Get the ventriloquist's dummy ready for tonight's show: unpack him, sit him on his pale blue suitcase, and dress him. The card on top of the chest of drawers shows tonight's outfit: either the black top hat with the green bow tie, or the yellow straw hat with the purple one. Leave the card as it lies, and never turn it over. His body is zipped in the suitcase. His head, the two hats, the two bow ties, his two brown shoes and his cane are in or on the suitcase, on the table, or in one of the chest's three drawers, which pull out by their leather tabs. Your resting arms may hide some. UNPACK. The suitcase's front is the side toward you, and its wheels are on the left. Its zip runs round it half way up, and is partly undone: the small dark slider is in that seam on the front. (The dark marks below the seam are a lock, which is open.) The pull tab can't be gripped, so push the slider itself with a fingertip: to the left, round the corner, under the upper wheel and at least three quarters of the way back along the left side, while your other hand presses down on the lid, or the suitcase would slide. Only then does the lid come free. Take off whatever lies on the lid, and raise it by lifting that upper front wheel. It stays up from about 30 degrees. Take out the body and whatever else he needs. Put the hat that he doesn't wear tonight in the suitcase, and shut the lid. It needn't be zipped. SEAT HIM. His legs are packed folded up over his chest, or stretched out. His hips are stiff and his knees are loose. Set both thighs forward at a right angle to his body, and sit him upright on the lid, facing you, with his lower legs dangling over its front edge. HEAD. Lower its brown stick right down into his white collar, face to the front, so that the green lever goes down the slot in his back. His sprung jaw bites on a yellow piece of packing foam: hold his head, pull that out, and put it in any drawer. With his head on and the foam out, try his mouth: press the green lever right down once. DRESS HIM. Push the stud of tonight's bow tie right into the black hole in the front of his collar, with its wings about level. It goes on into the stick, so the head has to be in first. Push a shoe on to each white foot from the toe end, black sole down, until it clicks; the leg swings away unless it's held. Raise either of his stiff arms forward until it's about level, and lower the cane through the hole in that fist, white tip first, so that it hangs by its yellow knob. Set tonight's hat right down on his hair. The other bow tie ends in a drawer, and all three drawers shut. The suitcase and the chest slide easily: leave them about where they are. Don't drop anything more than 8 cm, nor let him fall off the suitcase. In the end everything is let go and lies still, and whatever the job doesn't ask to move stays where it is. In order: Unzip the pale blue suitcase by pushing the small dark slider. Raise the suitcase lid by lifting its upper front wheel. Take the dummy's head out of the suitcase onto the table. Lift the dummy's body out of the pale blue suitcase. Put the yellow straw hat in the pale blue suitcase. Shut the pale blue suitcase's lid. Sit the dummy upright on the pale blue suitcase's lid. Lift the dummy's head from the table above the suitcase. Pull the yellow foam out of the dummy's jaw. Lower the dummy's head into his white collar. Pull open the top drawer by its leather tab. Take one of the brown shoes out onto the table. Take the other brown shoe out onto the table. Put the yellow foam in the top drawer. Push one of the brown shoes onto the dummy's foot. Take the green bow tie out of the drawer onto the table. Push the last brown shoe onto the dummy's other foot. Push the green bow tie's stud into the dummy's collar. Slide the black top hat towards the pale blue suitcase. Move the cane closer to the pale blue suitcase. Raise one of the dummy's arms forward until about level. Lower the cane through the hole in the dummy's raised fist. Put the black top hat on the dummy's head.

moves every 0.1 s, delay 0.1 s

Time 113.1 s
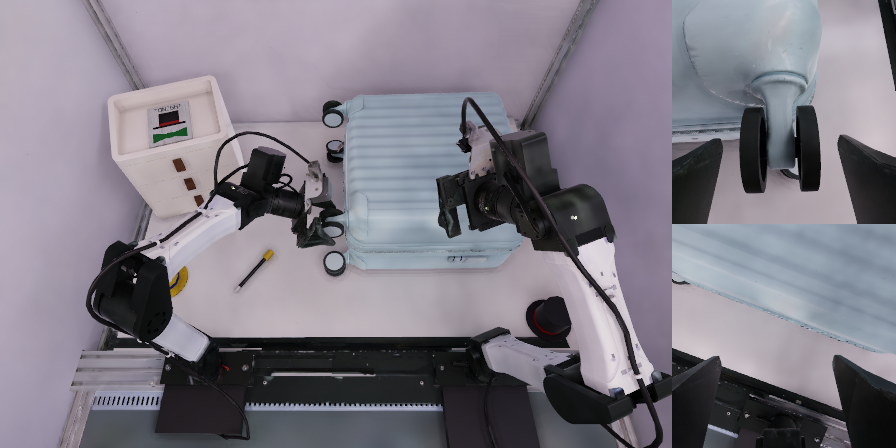C559 R549659351475571566594500535084 L491696368591542500500502400073

L500500500500500499460
L500498500500500500460
L500497501501500500460
L500497501501500500460
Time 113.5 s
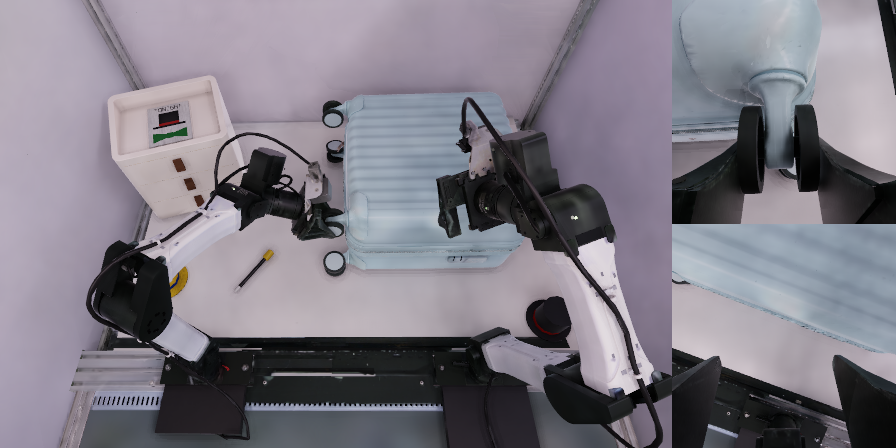C559 R549659351475571566594500535084 L491697367591542500500501400044

L500497501501500500460
L500497501
L500497501
L500497501
L501497501
L500498501
L500497501
L501497501
L500498500
L500498501
L501498500
L500498501
L500498501
L500498500
L500498501
L500498501
L500498501
L500498501
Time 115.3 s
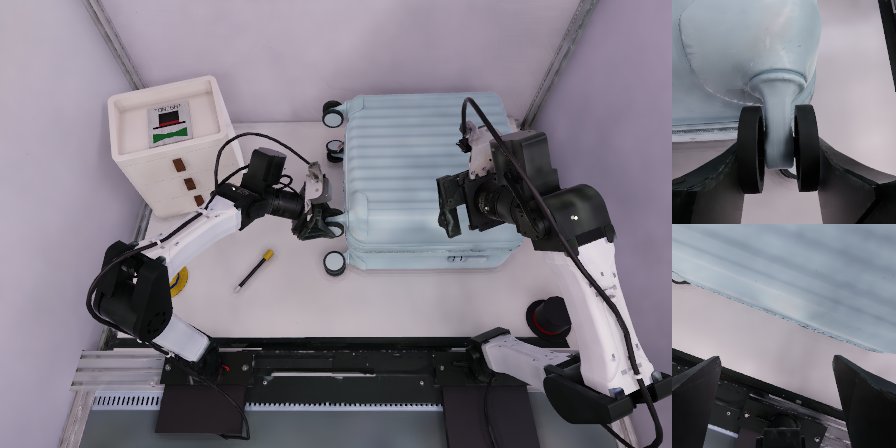C559 R549659351475571566594500535084 L491697367591542500500502400044

L500498501
L500498501
L500498500
L501498500
L500498501
L500498501
L500498501
L500498500
L500488503
L500478506
L500469509
L501462510
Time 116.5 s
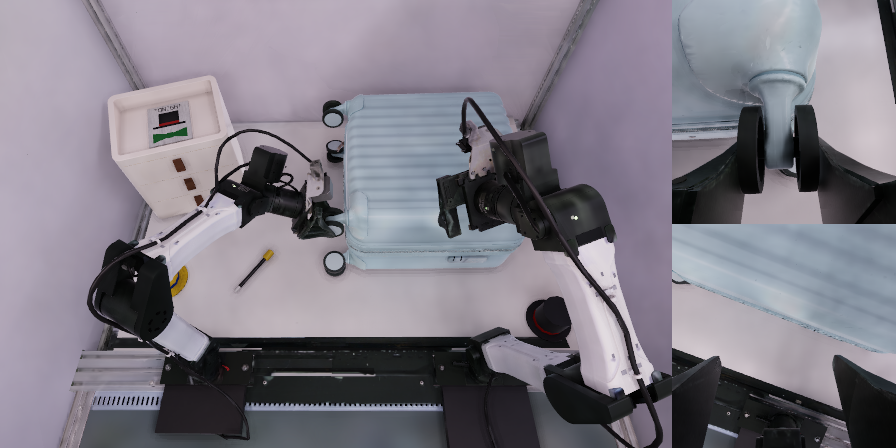C559 R549659351475571566594500535084 L491695368589545500500499400044

L502469508503501496490
L502476506503501495490
L502484504503501495490
L502485503502501495490
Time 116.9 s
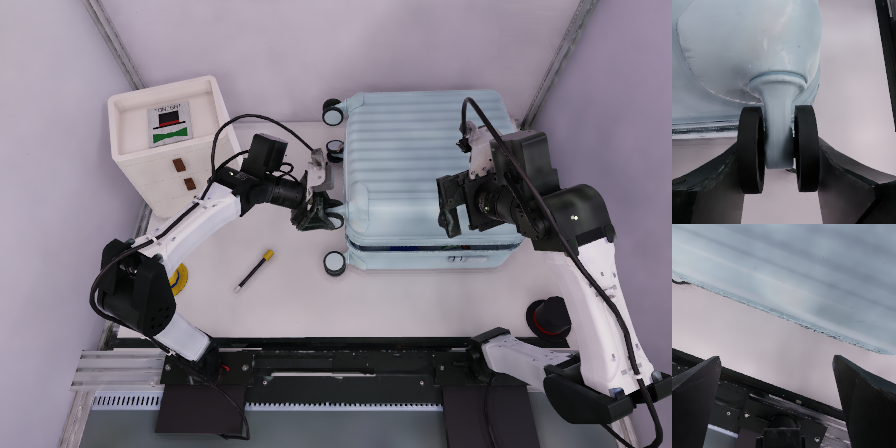C559 R549659351475571566594500535084 L491690369589546500500500400044

L502485504502501495490
L502485503502501495490
L502485503502501495490
L502487503502501495490
L502487503502501495490
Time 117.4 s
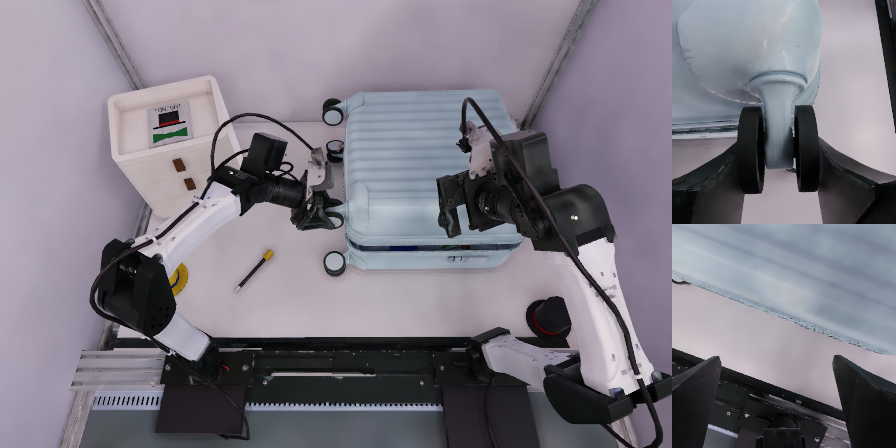C559 R549659351475571566594500535084 L491690369589546500500500400044

L502489502502501495490
L502490502502501496490
L502492501502501497490
L502493501502501497490
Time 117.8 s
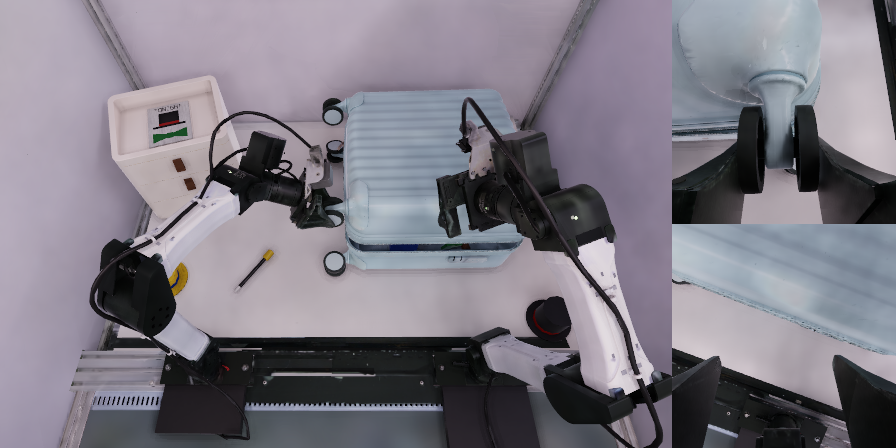C559 R549659351475571566594500535084 L491689369590544500500500400044

L502493501502501498490
L502495501502501498490
L502495501503501498490
L502496500502501499490
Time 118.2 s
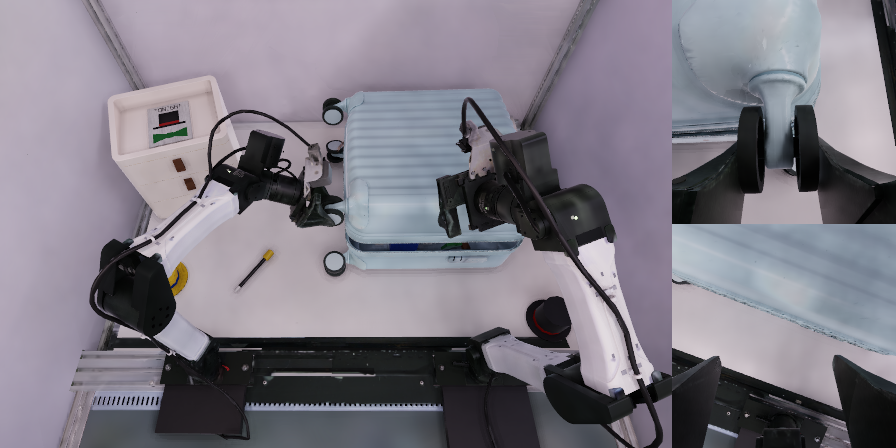C559 R549659351475571566594500535084 L491688370590543500500499400044

L502497500
L502493503507501499490
L502488505512501499490
L502479510521501499490
L502471515530501499490
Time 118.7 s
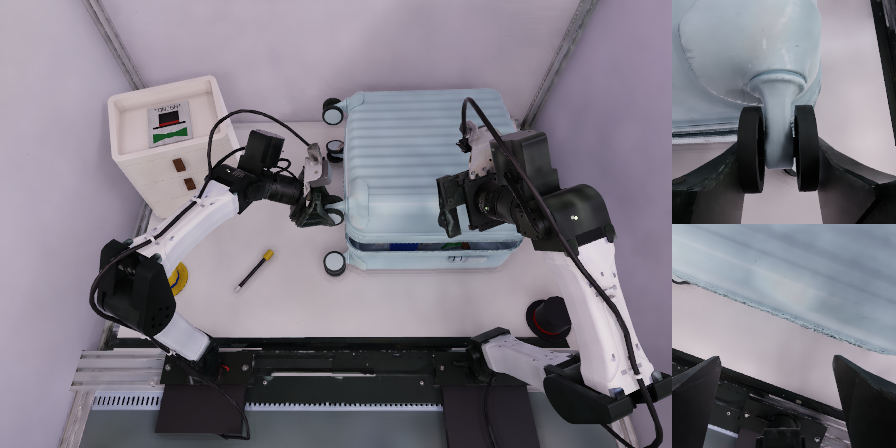C559 R549659351475571566594500535084 L491687370591543500500502400044

L502463520538500500490
L502460522541500501490
L500457526542499501490
L500455528542499502490
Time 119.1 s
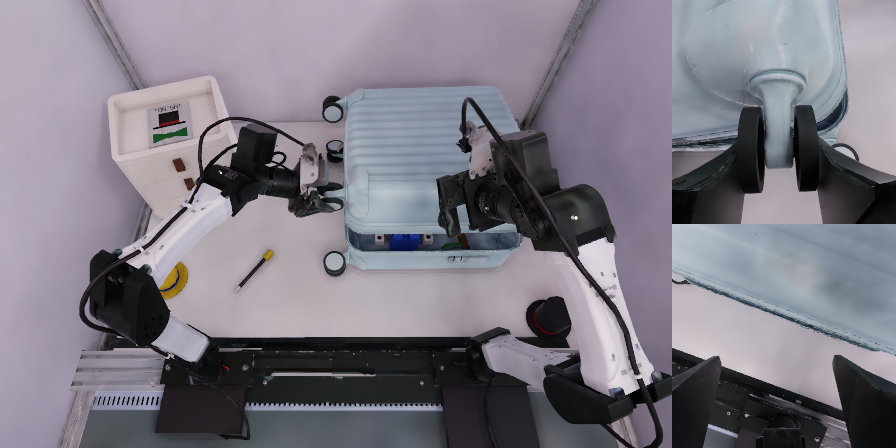C559 R549659351475571566594500535084 L491678375592538512500530405044

L500452531543498502490
L500449533545498502490
L500448536546498502490
L500446538546498502490
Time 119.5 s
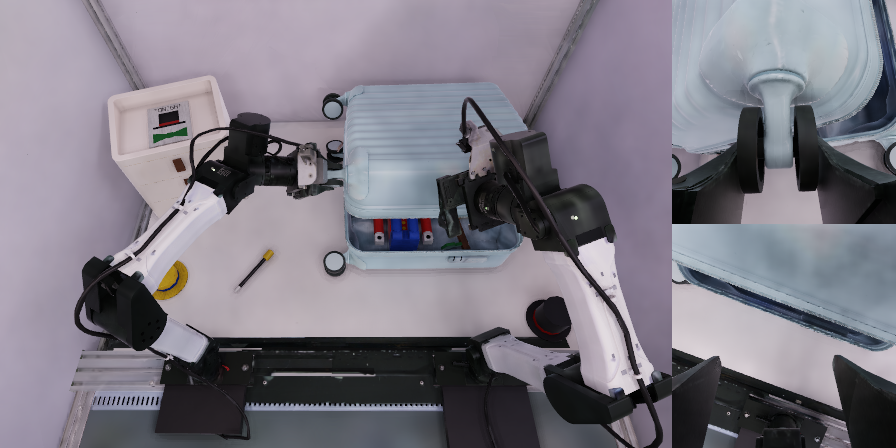C559 R549659351475571566594500535084 L491667382592533522500557418044

L501445540547498502490
L502444541546498502490
L502445543546498502490
L502445545545498502490
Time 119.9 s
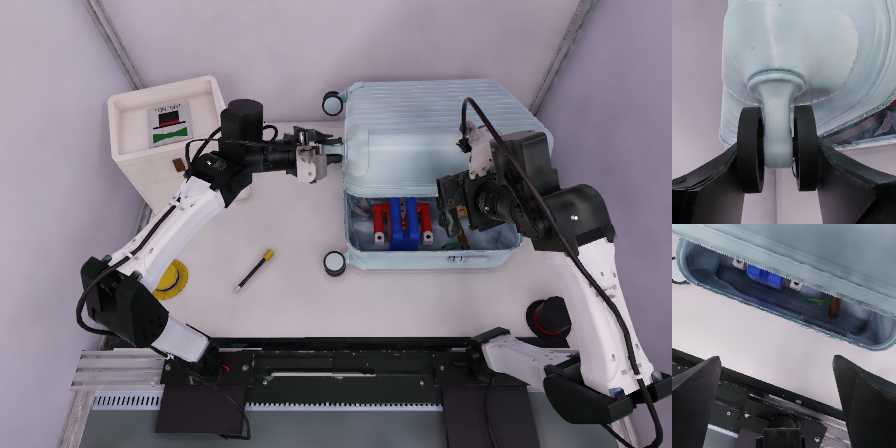C559 R549659351475571566594500535084 L491657390592525530500577437044

L502447547545498501490
L502448548545497501490
L503451548544497501490
L503453549543497501490
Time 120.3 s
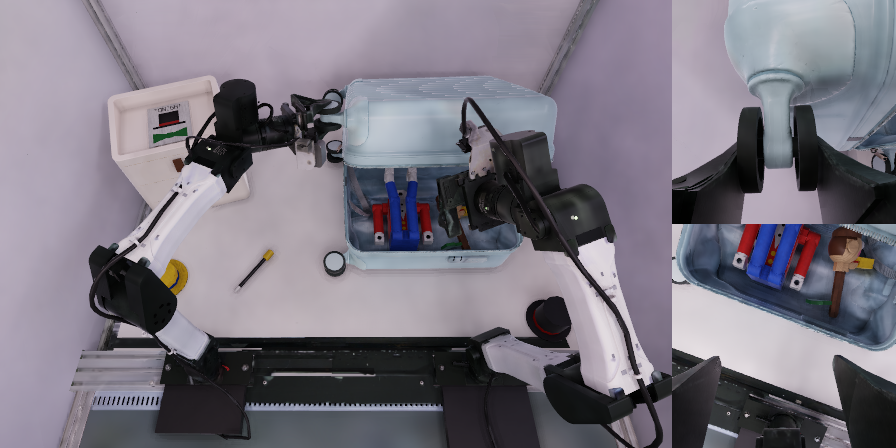C559 R549659351475571566594500535084 L491643403593512536500595468044

L503456550542496501490
L503459549541496501490
L503463549540496500490
L503465549539495500490
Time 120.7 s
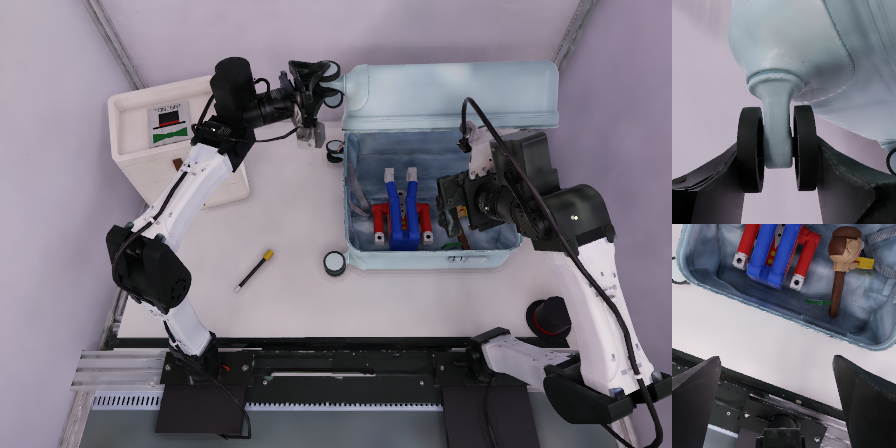C559 R549659351475571566594500535084 L491631416593499537501600501044

L503476536530495500490
L503486523520494500490
L503494513511494499490
L502496511508493499490
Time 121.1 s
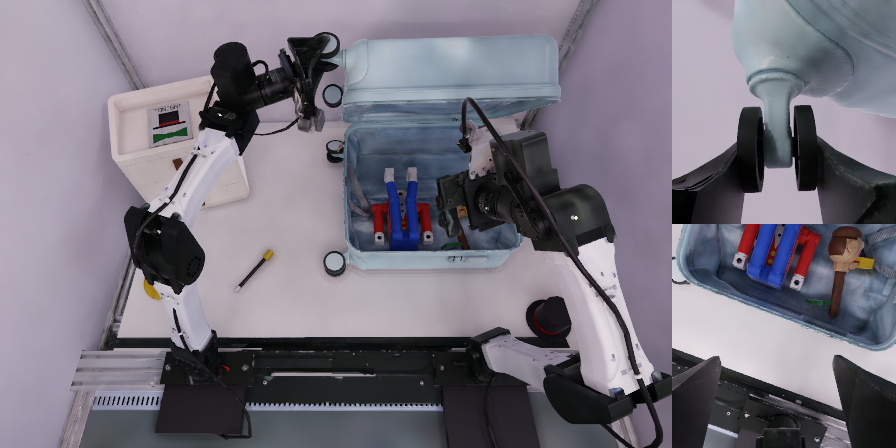C559 R549659351475571566594500535084 L491626423594492534501598520044

L502496511507493499490
L502496511507493499490
L501497511506493499490
L501498510504493499490
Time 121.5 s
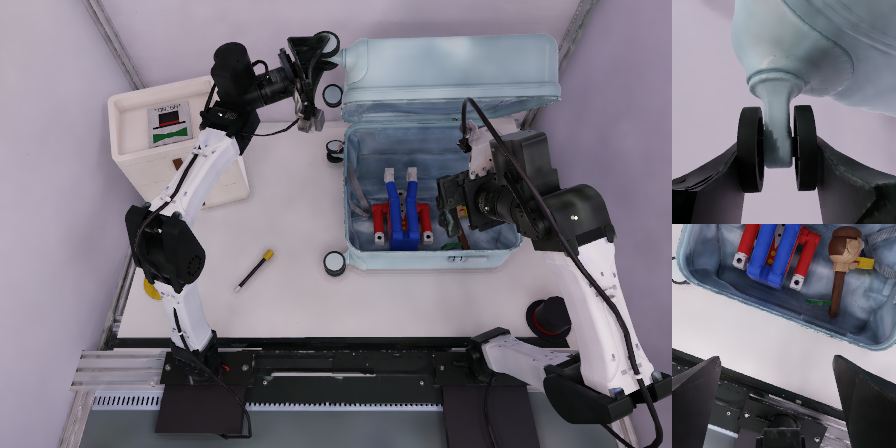C559 R549659351475571566594500535084 L491625424594490534502597524044

L500499509502493499490
L501500508500494499490
L501500508500494499490
L501500508500494499490
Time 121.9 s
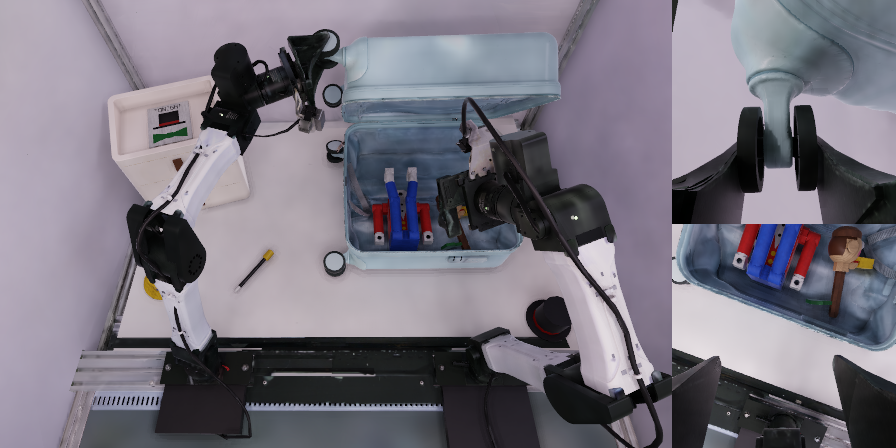C559 R549659351475571566594500535084 L491625424593489534502596526044

L501500504500496499490
L501500501499499500490
L501500499499500500490
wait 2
L501500500499499500540
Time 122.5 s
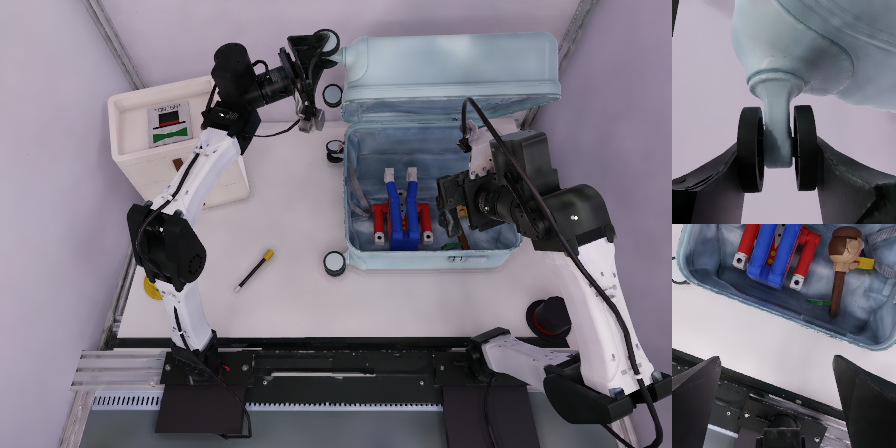C559 R549659351475571566594500535084 L491625424593489534502596527044

L501500500499499500540
L501500500499499500540
L502519506492498502506
L501521506492498503500
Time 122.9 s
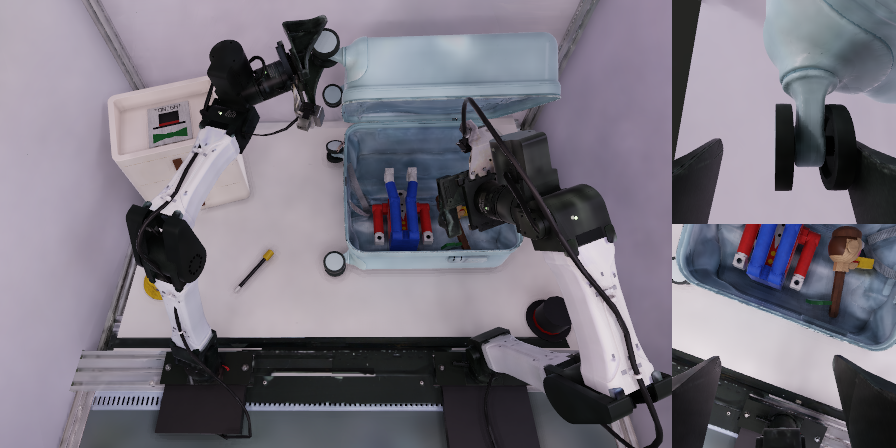C559 R549659351475571566594500535084 L491619423593485532504594534085

L502521506491499503500
L502521506491499503500
L502521506491499503500
L502521506492499503500
L501520506492499502500
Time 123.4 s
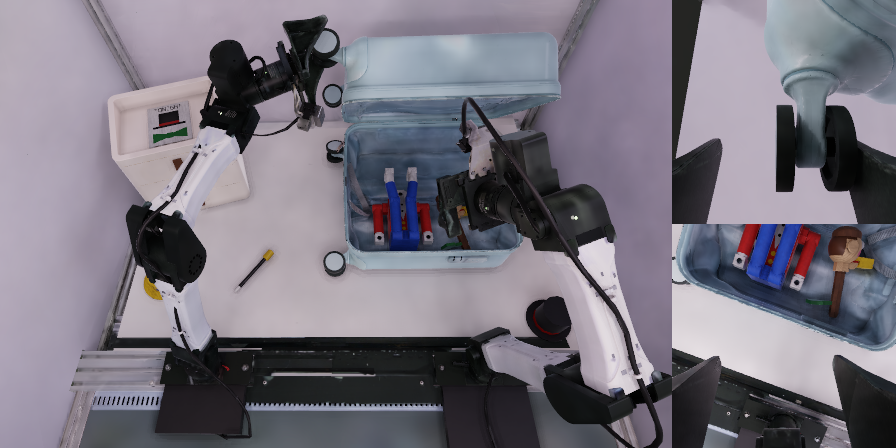C559 R549659351475571566594500535084 L492620422594485532504594533086

L500520507492498502500
L499519508493498502500
L499517508494498502500
L499512506496499501500
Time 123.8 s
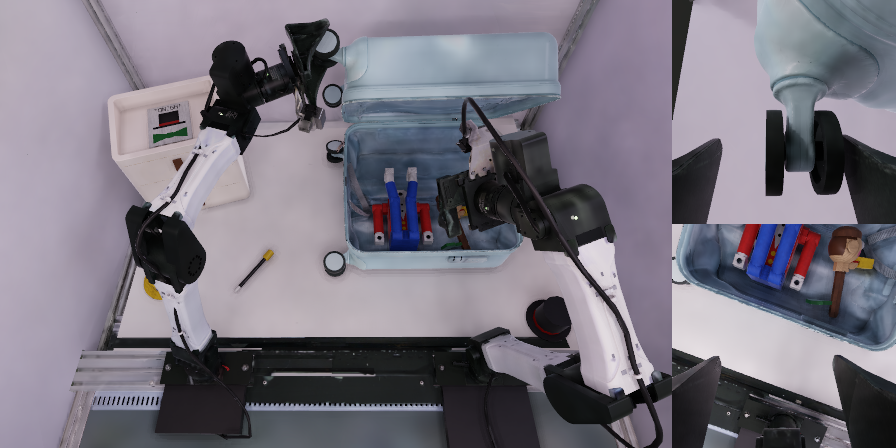C559 R549659351475571566594500535084 L492622423594488533502596529086

L499507505
L499504503
L499502503
L499502503
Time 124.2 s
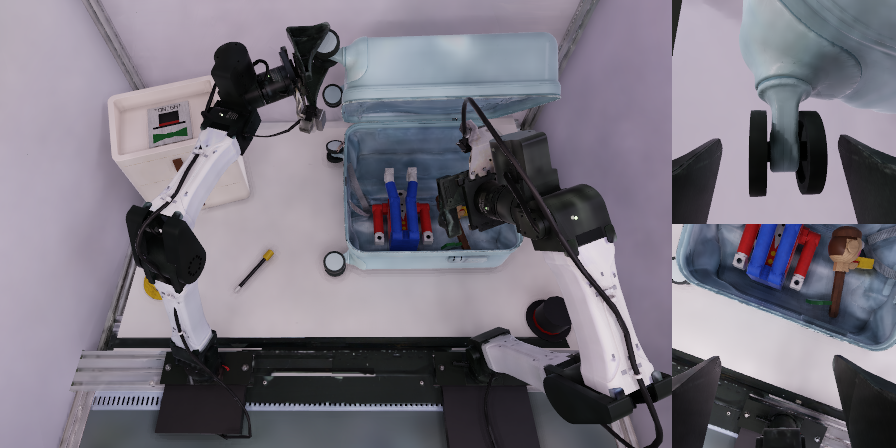C559 R549659351475571566594500535084 L492624423594489534501596527086

L499502503
L499502502
L500502502
L500502502
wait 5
L501502501
L501502501
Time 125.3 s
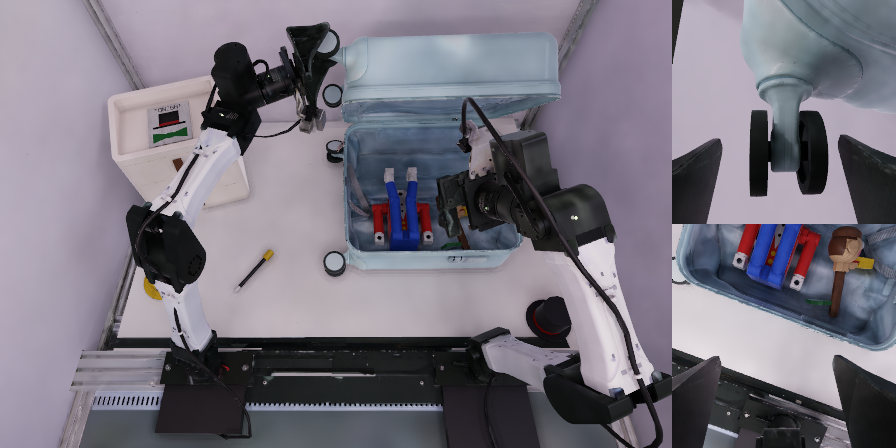C559 R549659351475571566594500535084 L492624423593489534502596528086

L501502501
hold
hold
hold
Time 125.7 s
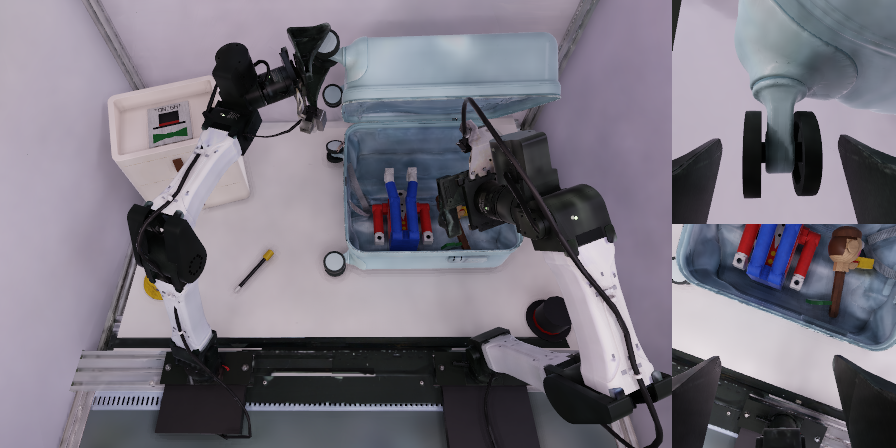C559 R549659351475571566594500535084 L492624424594489534501596527086

hold
R501508508499501499500 L496500498
R502517516497502498500 L493501496500499500500
R505535532495503496500 L486503493500497499500
R507550545493504494500 L478502489500495499500
R512559552493504493461 L465492482503495498500
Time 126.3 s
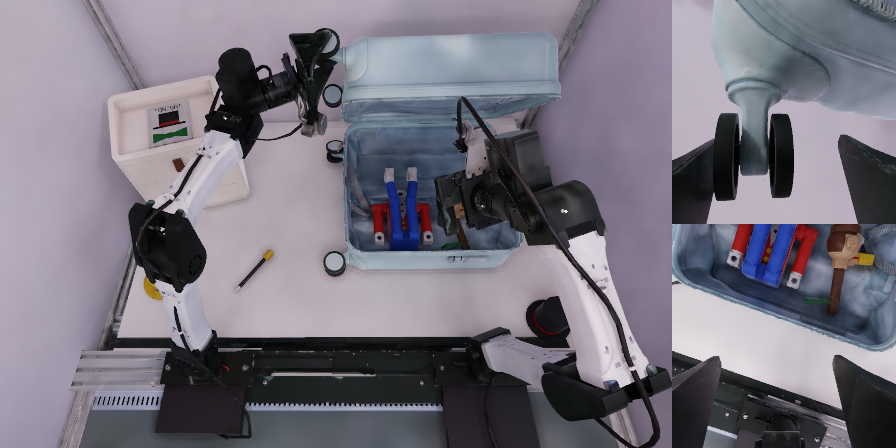C559 R550665355479575563595500533084 L492630424594491534501597524086

R514558554495503494461 L455486477504495498500
R518557550497503495473 L446498477499493500500
R521557547498502495500 L444511476494493502500
R524560540498501495500 L445523473488492504500
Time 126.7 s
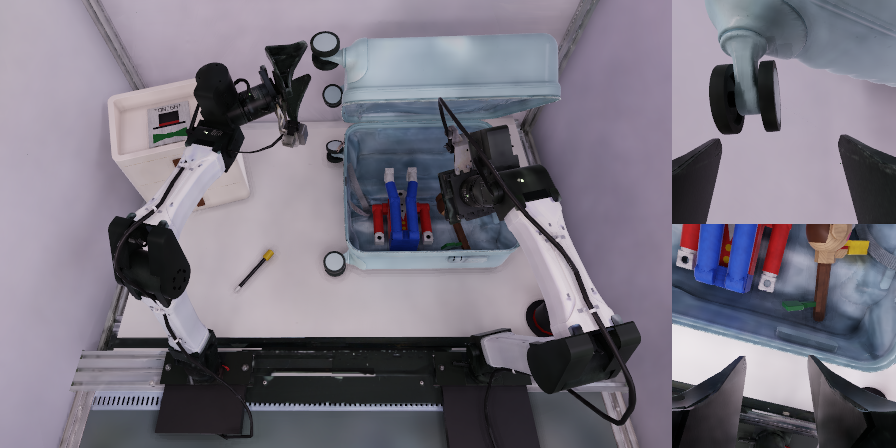C559 R555685368488583555596496527046 L478633421591492542499598522086

R526562535498501496500 L447532472484492504500
R528565527498501496500 L448541471480491504500
R529566522497501497500 L449548472478491503500
R529568515497500497500 L450551472476490501500
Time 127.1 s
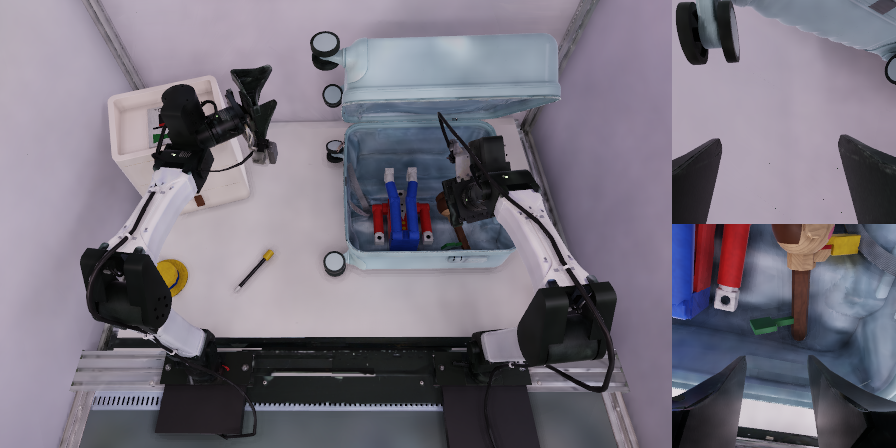C559 R564705375494587548597494523046 L460643415585501552494600506086

R529568510497500497500 L451553472476490500500
R520547507 L451554470475489497500
R510524508 L452553470474488495500
R503505510504498500500 L452553469473487493500
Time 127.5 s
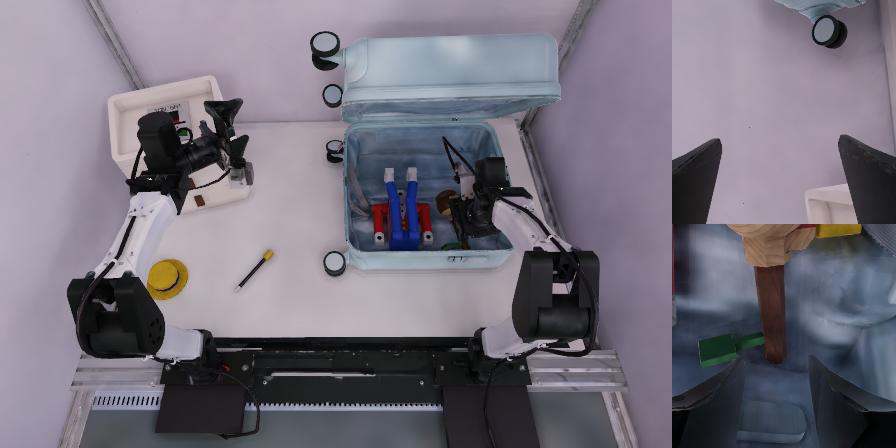C559 R572725376498591542598492521046 L440661408576516563496598480086

R501500507504498500500 L453552469473486491500
R501502502 L454553468472484489500
R501502500 L454554468472483487500
R500503499 L455553468473482485500
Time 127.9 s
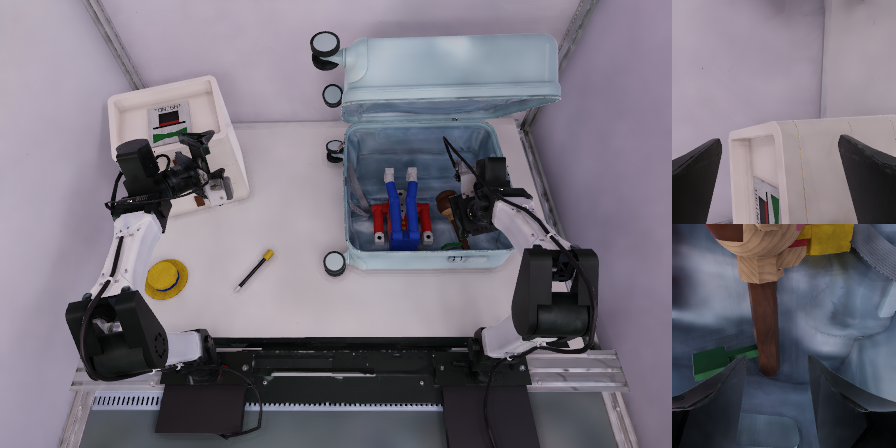C559 R572724379498589545597491522046 L423677401564528571510589456086

R500503497 L453553467473480484500
R500503497 L454552465474479483500
R500502498 L456551464474477482500
L459550462475476481500
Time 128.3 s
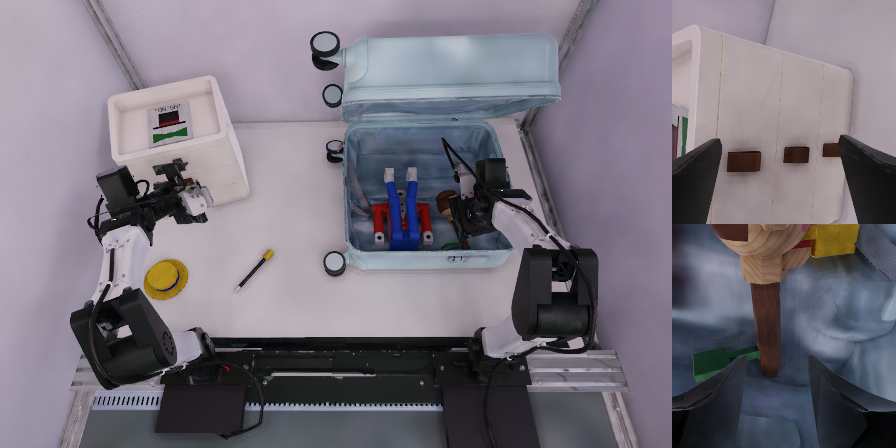C559 R572725378497589545597492523046 L406693393551538577534573441086

L460550460475475481500
L463549458476474480500
L465549457476474480500
L470551455476474479500
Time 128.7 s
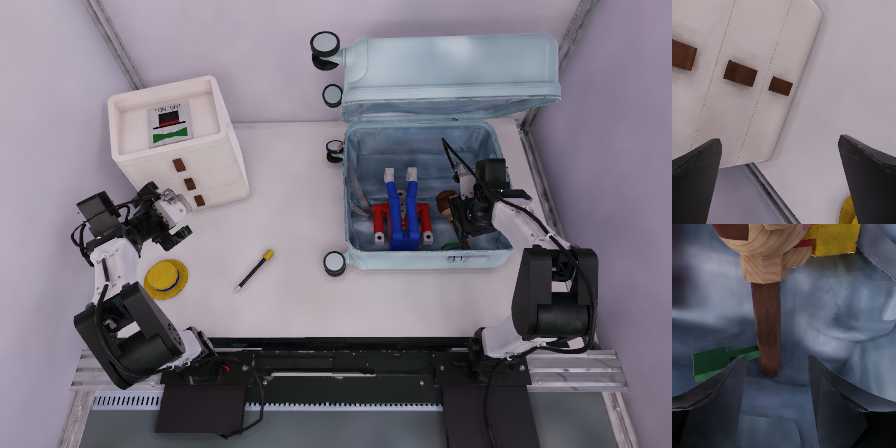C559 R572725378497589545597492523046 L391706382536548580562552441086

L473552453475474478500
L477552451476473477500
L481551449476473477500
L486550448477472477500
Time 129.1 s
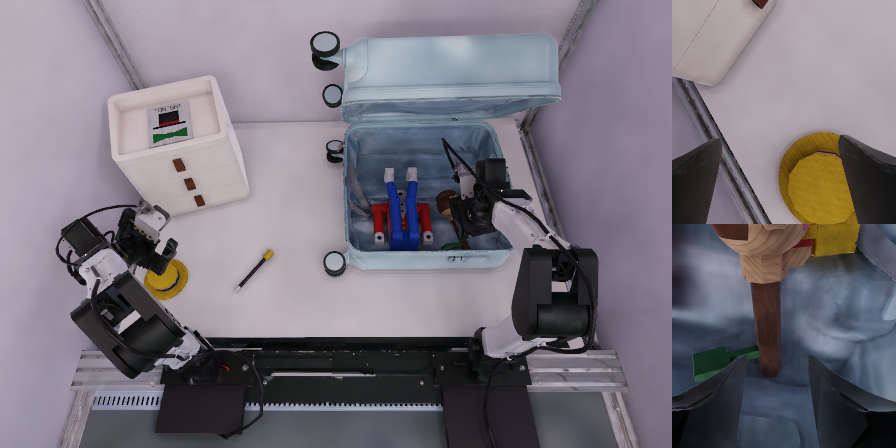C559 R572725378497589545597492523046 L381719371525558578583529452086

L489548448477472477500
L497534462484481483500
L503519477490490488500
L508507489495497493500
